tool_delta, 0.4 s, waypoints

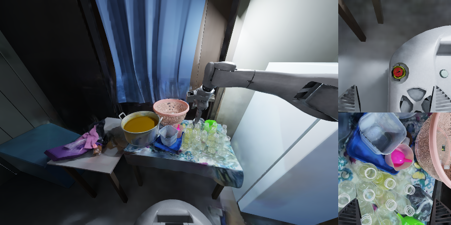R 181 361 583, -7 92 39, -1 -39 92, 119. L -229 795 65, 1 94 35, 100 0 -1, 119. Base. Head 0 30. Camera 673, 0 50 86, 100 0 0

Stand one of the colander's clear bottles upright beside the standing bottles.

R500500500 L500500500500500500500 B520504503
